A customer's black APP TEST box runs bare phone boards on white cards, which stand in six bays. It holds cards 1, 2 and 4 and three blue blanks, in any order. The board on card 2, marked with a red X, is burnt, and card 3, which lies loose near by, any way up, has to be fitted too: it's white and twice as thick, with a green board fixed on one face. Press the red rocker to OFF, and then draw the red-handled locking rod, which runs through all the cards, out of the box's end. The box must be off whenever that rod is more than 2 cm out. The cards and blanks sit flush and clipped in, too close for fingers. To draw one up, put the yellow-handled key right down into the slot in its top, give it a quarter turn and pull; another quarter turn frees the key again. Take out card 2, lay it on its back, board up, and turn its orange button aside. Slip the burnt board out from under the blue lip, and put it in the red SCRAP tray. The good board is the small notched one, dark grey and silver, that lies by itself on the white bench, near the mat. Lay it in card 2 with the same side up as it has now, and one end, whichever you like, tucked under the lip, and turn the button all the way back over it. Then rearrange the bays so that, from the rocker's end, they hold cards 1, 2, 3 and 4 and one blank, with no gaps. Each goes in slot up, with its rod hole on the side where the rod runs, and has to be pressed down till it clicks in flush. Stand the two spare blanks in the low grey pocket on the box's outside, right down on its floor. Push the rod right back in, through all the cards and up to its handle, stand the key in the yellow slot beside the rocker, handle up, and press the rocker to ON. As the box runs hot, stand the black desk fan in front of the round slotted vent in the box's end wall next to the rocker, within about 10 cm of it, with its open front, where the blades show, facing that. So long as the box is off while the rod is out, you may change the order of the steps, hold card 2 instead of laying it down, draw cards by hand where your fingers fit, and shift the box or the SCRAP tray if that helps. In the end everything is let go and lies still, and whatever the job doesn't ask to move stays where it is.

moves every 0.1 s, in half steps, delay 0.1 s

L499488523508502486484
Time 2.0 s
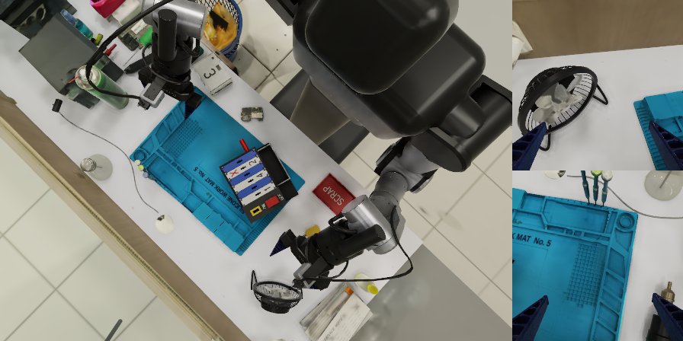C586 R443722308473582449412500547104e479682399 L520724199436559451438498579103e602718264

L501474548517504472484
L491458557516506470475e460456364
L492462559517506468483e537372261
L500476556514508465475
L512490556519506458483e499300309
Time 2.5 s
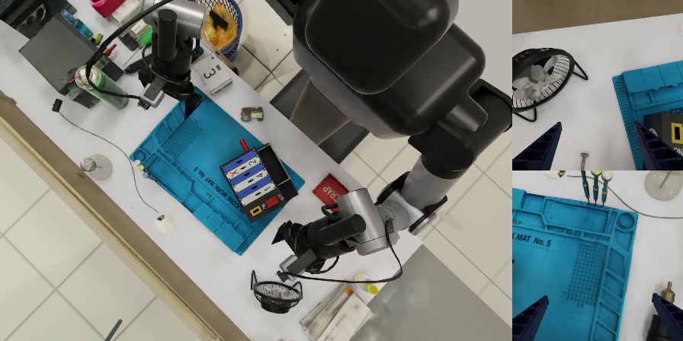C586 R443722308473582449412500547104e479682399 L518719212448578464442498581069e597706239

L515494555517504455475e460326377
L505492549514504463483
L496498559519508467475
L496498559521506467483e432428487
L497502552521504469475e435440496
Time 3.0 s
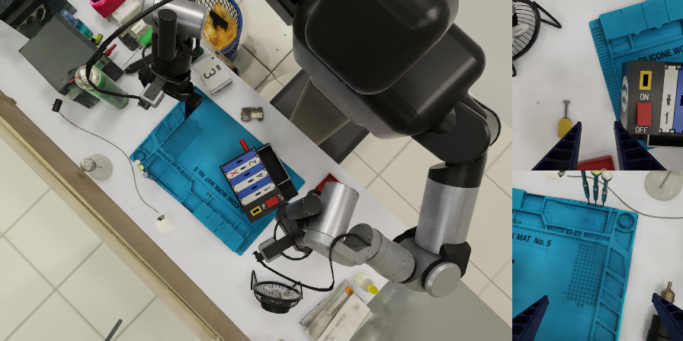C586 R443722308473582449412500547104e479682399 L520718229478596484447502585030e588673214

L498508544519506469483
L498522533513504477482
L498528521506502490490e482486502
L501528515505500493500e497480497
L501522509
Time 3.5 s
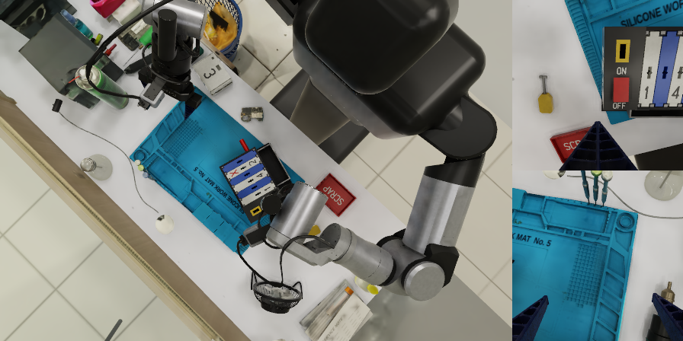C586 R443722308473582449412500547104e479682399 L520722239496600497450501587000e577666214

L499518508501500496500
L499516508e497480497
L500514506503500497500e498470495
L501510503
L499510504
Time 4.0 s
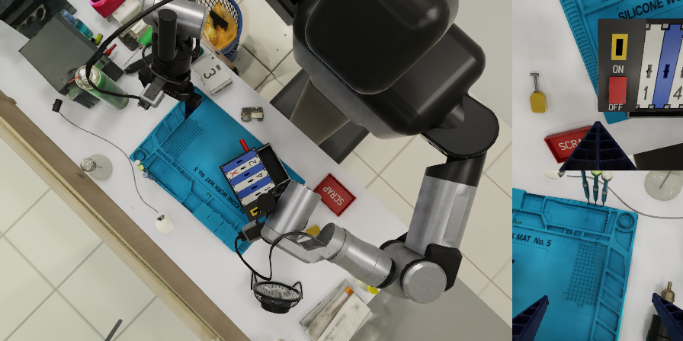C586 R443722308473582449412500547104e479682399 L520727241499600499450501587000e576662213

L498512506501500498500
L500510506e494472498
L501506503e498470495
L500500494
hold
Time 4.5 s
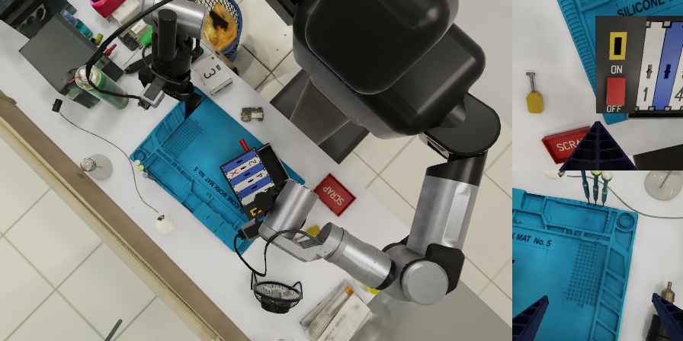C586 R443722308473582449412500547104e479682399 L520728242500600499450501587000e576659213

hold
hold
R500500500490532481500
R500500500478562462500
R498498499474572456500
R498498499475572454500
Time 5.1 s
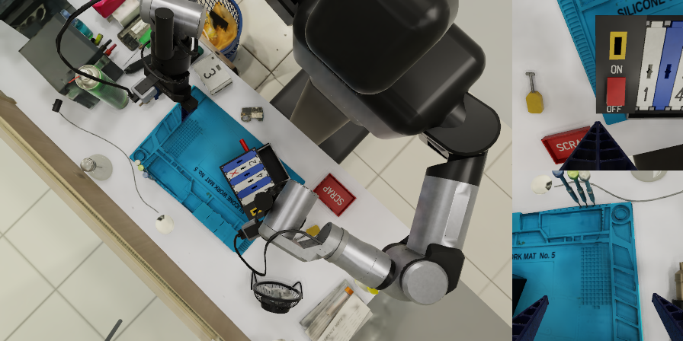C586 R443722308473582450426516565104e480685398 L520729242500600499450501587000e576659213

R498498499475572454500
R498498499476574456500
R498500499476574456500
R499498497474572456500e516516498
R498498499484540475500e508500507
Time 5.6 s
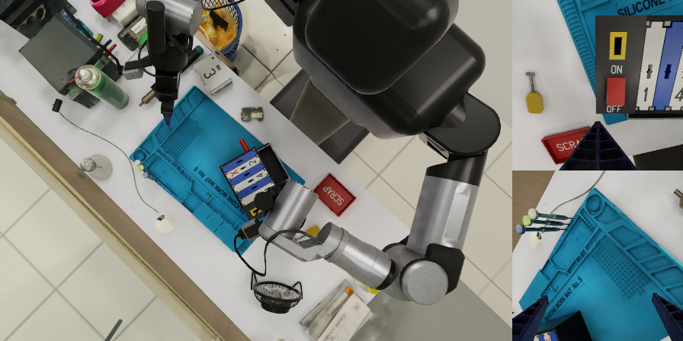C586 R443722307473582449504554584104e484694393 L520729242500600499450501587000e576659213

R497502503498510495500
hold
hold
hold
R503498497e498500499
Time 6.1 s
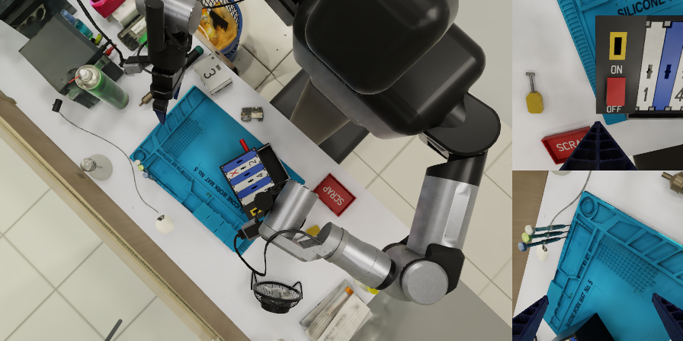C586 R443722308473582449517556581104e485695393 L520729242500600499450501587000e576659213

R509500488500500496500e495500496
R517500479497502492500e491500490
R523502468496504488500e486500486
R534502457495504485500e482500480
R540502451494504483500e478500474
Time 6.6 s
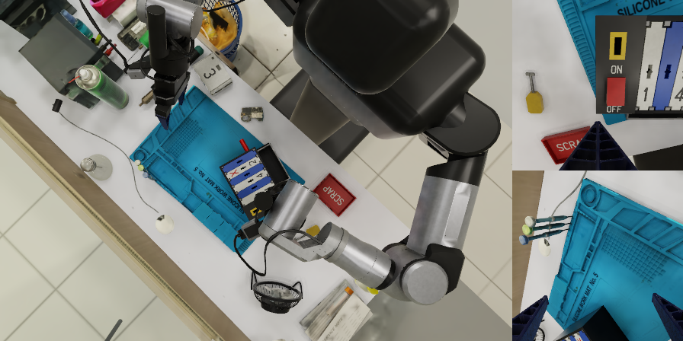C586 R447722303477582448523556579104e483694391 L520729242500600499450501587000e576659213

R548502448495504479500e475500471
R554502444498504478500e469496464
R558502445501506477500e466494461
R565504448501508475500e467492459
R568506453504508474500e467490459
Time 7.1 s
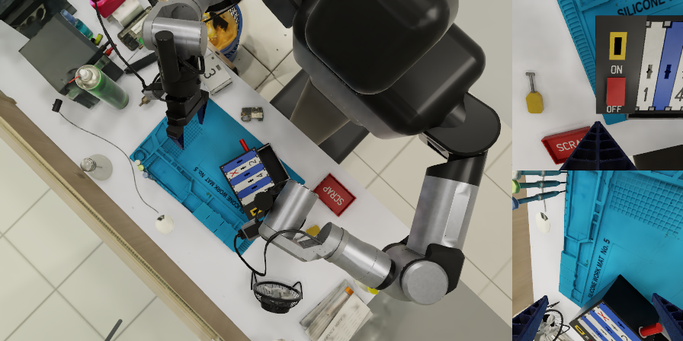C586 R458722290489584447538553576104e477694384 L520729242500600499450501587000e576659213

R569506456508510475500e465488457
R566506461509512476500e464484454
R567510470513512477500e468482455
R564512478515512478500e468480455
R560514485518514481500e470478456
